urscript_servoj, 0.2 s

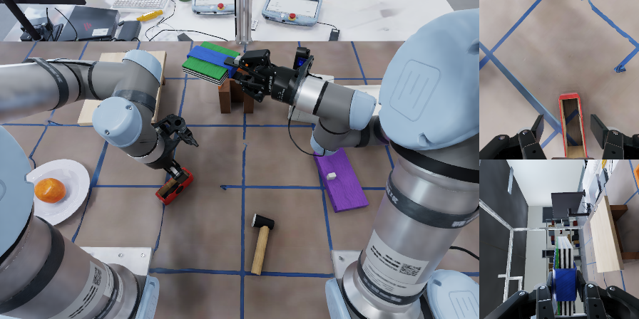R joints 94 -64 125 -241 -29 90, 480 31 320, 41 91 0, 1 0 -100, 30. L joints -95 -99 -117 -223 -88 220, 330 196 95, 20 -8 -98, -71 -70 -9, 63. Camera 4 -2 725, 49 2 -87, 2 -100 -1
servoj([1.6445, -1.1224, 2.1764, -4.2149, -0.5058, 1.5741]) # right
rq_move(160) # right
servoj([-1.6613, -1.7238, -2.0341, -3.8901, -1.5280, 3.8469]) # left
rq_move(59) # left

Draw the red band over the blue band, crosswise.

rq_move(255) # right
servoj([-1.6721, -1.8233, -1.9750, -4.0606, -1.5872, 3.7244]) # left
rq_move(60) # left
